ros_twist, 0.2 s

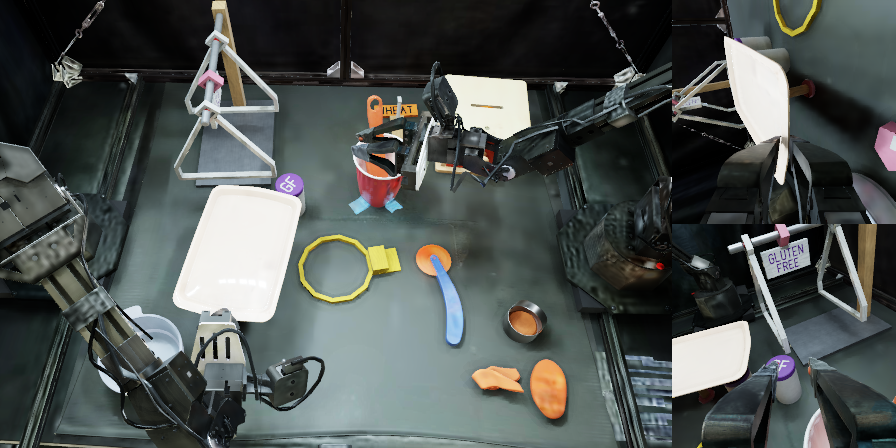R 109 -28 180, 25 96 -13, 94 -28 -20, 22. L -154 160 111, 86 7 -50, -50 6 -86, 5. Camera -427 -3 812, 52 1 -85, 3 -100 0

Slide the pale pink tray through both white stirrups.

right_twist: {linear: {x: 0.000, y: 0.000, z: 0.000}, angular: {x: 0.00, y: 0.00, z: 0.00}}
right_gripper: {position: 0.022}
left_twist: {linear: {x: 0.022, y: 0.028, z: -0.017}, angular: {x: -0.02, y: 0.02, z: 0.26}}
left_gripper: {position: 0.000}
